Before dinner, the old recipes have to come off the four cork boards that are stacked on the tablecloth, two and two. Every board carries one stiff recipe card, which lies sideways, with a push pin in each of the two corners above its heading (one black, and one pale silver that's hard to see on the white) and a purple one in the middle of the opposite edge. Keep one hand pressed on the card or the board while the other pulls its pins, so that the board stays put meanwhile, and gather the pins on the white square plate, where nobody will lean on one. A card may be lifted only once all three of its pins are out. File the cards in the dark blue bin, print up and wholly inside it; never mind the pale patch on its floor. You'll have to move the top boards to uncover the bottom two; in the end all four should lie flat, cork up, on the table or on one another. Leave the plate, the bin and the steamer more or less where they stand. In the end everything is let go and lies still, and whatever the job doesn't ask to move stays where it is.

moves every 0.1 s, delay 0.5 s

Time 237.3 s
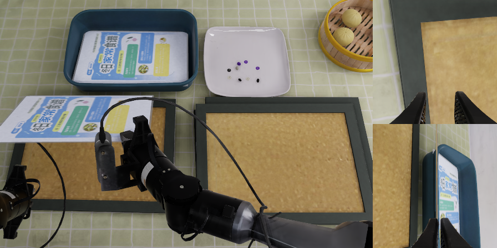C566 R470660320451553569501421562001 L411701296490593536511465593021

R500495544503496501500
R501496544504497501500
R503500544504498501500
R505503544504498500500
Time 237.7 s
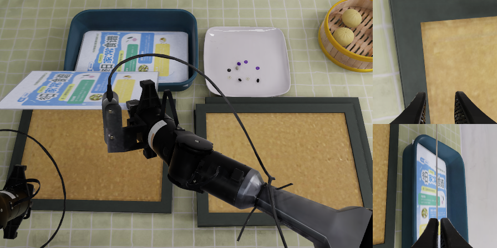C566 R472656334450554568501422563001 L411701296490593536511465593021

R507504544504498500500
R509507543504499500500
R511509542504499500500
R511510542504500500500
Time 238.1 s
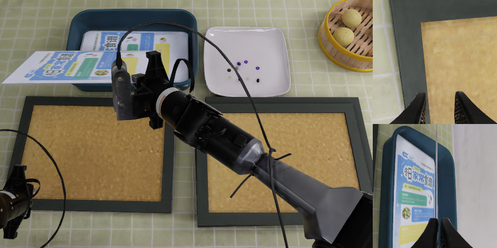C566 R474655348448552568501421561001 L411701296490593536511465593021

R513511540504500500500
R512511536504501500500
R511510531504501500500
R509507526503501500500
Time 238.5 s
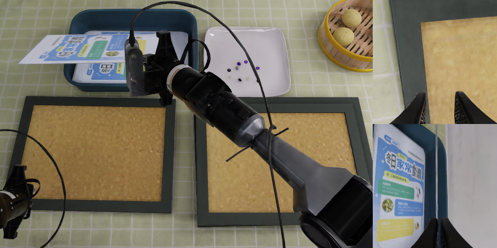C566 R479659362449551569500420559001 L411701296490593536511465593021

R505503518503500500500
R504501515
R504500514
R504500513503500500500
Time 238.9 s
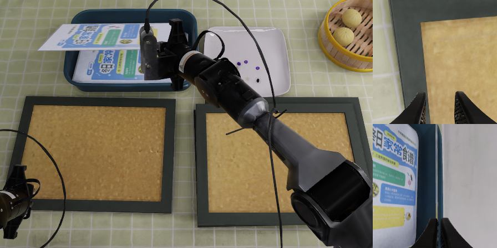C566 R484665373450550570499418558001 L411701296490593536511465593021

R504501512
R503500511
R503500511
R503500511503501501500
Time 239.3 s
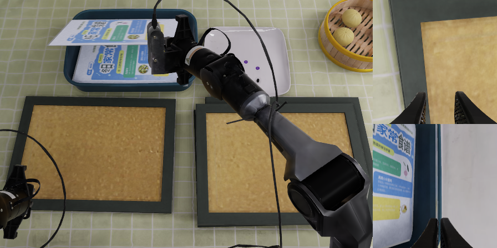C566 R487667377451550571499418557001 L411701296490593536511465593021

R503499511
R501498508
R500498506
R499497504
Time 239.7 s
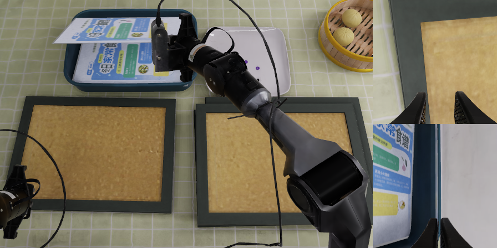C566 R488669380451550571499418557001 L411701296490593536511465593021

R499497504
R499496504
R499496504
R499497503
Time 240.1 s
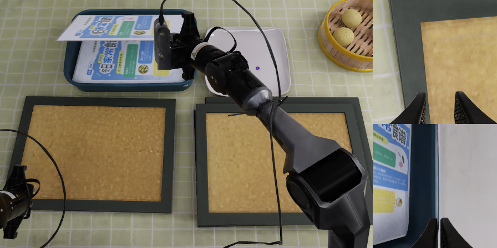C566 R489669381452549572500417556001 L411701296490593536511465593021

R500498502
hold
hold
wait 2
R498509502498500499500
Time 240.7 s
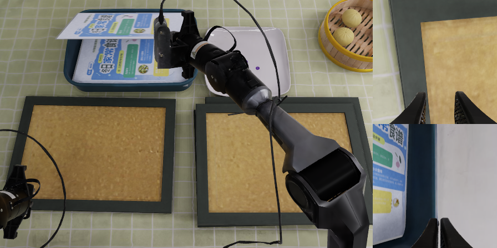C566 R489669382451548573500416555001 L411701296490593536511465593021

R497518503497500499500
R498527503496500499500
R499532502496500499500
R500530501496500499500
R500529500496500499500
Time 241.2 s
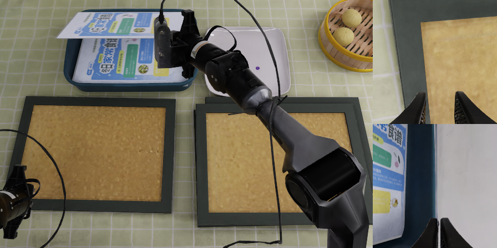C566 R489669383451548573500416555001 L411701296490593536511465593021

R501528500496500499500
R501527500497500499500
R501520499
R501513498
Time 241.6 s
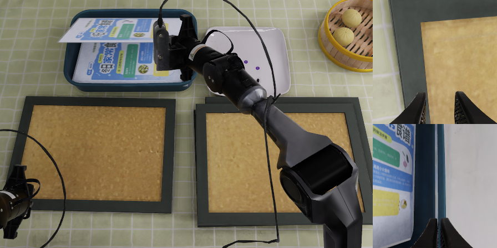C566 R488676384451550572500418557001 L411701296490593536511465593021

R502509497498500499514
R502509496497500499510
R501514494497500498511
R501518492496500498500
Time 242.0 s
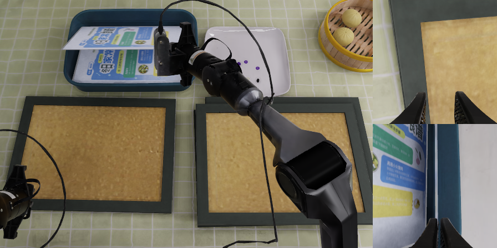C566 R488683384452552570500420559001 L411701296490593536511465593021

R502521491496500497510
R502523490496499497508
R501524490496499497512
R500525489496499497508
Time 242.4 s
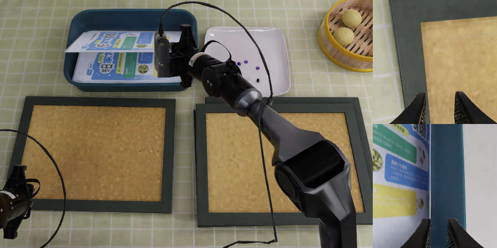C566 R488684384452552570500420560012 L411701296490593536511465593021

R500520483496499497500
R499514476496498498500
R498508471496498498500
R498499471498497499500
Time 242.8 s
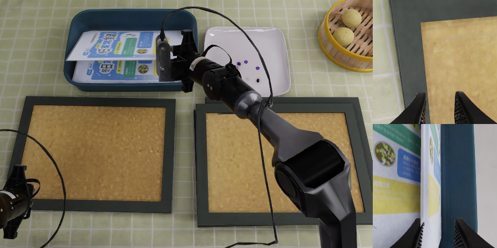C566 R489689383453555569499422562026 L411701296490593536511465593021

R498495475
R499488475
R500483474499497500500
R499486479
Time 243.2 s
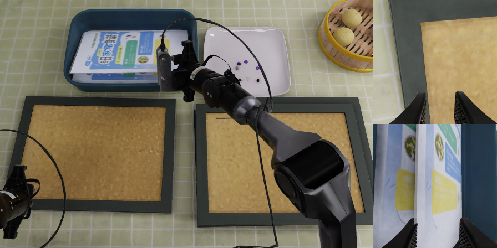C566 R490695377454560566497425566029 L411701296490593536511465593021

R499492486
R499500490
R500505490
R500505491
